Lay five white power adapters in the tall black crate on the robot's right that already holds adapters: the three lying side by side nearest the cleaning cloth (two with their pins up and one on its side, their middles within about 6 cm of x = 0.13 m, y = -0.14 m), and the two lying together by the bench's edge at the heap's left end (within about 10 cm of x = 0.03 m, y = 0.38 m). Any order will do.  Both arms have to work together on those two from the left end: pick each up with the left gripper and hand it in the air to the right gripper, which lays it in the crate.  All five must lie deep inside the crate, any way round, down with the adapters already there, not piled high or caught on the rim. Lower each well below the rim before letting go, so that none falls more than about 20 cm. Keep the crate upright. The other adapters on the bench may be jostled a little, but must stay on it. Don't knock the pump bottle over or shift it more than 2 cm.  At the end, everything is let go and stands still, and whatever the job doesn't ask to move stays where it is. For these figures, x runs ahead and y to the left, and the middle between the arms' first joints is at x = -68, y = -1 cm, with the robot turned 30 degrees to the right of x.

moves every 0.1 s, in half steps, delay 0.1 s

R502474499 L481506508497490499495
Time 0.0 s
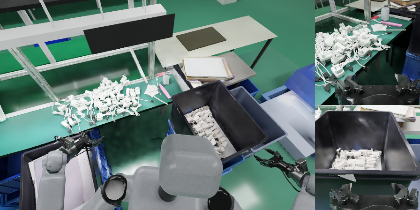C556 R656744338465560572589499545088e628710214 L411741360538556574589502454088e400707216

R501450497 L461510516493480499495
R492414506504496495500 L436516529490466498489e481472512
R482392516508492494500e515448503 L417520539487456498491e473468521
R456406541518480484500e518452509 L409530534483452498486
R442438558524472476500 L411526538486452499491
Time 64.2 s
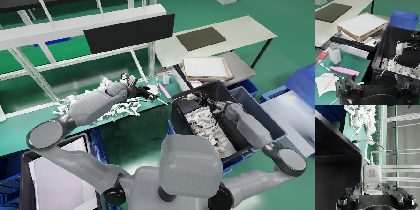C556 R563728430435537566480408532039e644680299 L498704415563561549567490427086e398637307

R543588500462530500490 L497504499
R537594501460530501490 L497504499e515480494
R526600502460530501490 L497504499e518476495
R526606502459530499490 L496506500
R520610503459528499490 L497504499
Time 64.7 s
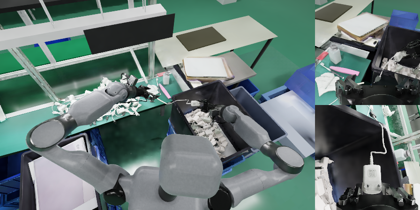C556 R574752430454561565495426567039e643680302 L498704415563561549567490427086e401634306

R519612506461530498490
R518614504461530498490 L497504499
R517612502459528499490 L497504499e514484497
R523614506458530497490 L497504499e518480495
R536620508457532496490 L496506500
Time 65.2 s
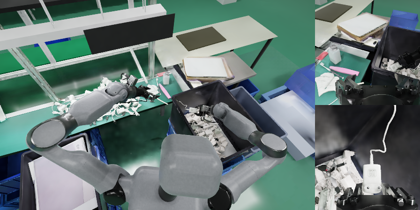C556 R578783430470584545518459589039e633683320 L498704415563561549567490427086e402633306

R522598507465526498490 L497506499
R523582508471524497490 L497504499
R518564509477518499490 L499504498
R511550508482514500490 L497504499
R513530507490510498530 L497504499e512488498
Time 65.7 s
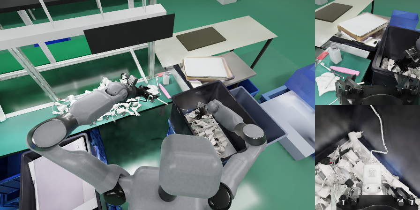C556 R581802430477593527534481592039e623689333 L498704415562561549567490427086e403632305

R509518504495506498530 L497504499e514486497
R502508504497502499527 L497504499
R503504501500500500509 L497504499
L497504499
L497504499
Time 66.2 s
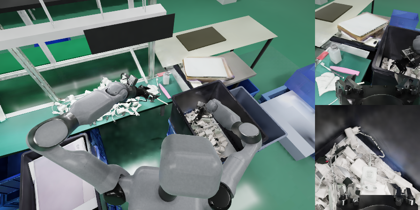C556 R582805431478594525537485592067e620691335 L498704415562561549567490427086e405630305

L498504501
L500504500
hold
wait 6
R509476491
R518450484
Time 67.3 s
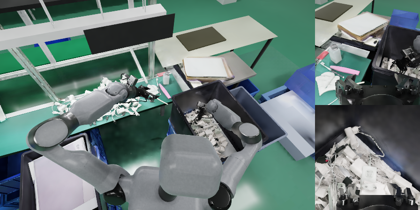C556 R582805430478594525537484592067e621690334 L497705415562561549567490427086e405630305

R537410471500502500506
R544386459500500500506
R547374457500500500508
R542374455500500500505
R544376454500500500507
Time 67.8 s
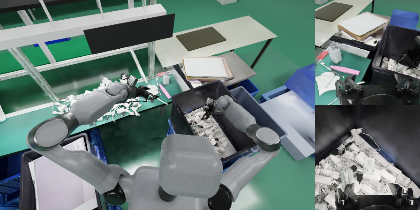C556 R594777420479595524537485592076e632677320 L497705415562561549567490427086e405630305

R546376455502500499505
R546376455502500499507
R545374456501500502505
R539394466501500502505e513460448
R533416473e507464458
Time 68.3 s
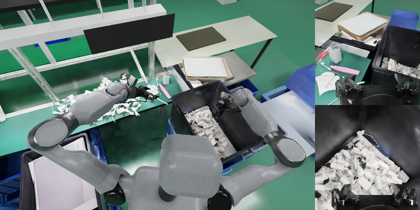C556 R604750410478595524537485592084e639668305 L497705415562561549567490427086e405630305

R523444479
R518460486
R510482493
R504494498
hold
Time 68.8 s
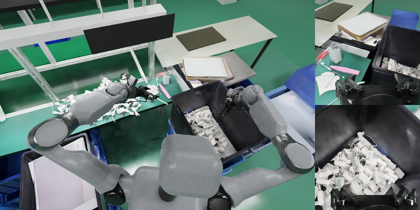C556 R608739406478594525537484592086e640663299 L497705415562561549567490427086e405630305

hold
hold
hold
hold
hold
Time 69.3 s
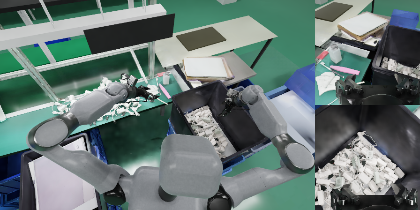C556 R608739406478594525537484592086e640663299 L497705415562561549567490427086e405630305

hold
hold
hold
hold
hold
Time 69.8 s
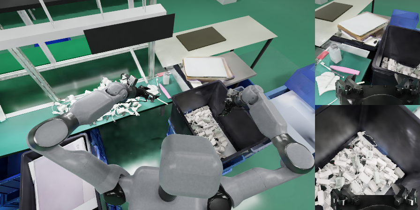C556 R608739406478594525537484592086e640663299 L497705415562561549567490427086e405630305

hold
hold
hold
hold
hold
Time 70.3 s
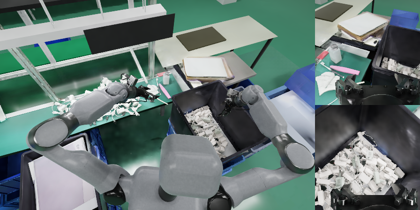C556 R608739406478594525537484592086e640663299 L497705415562561549567490427086e405630305

done
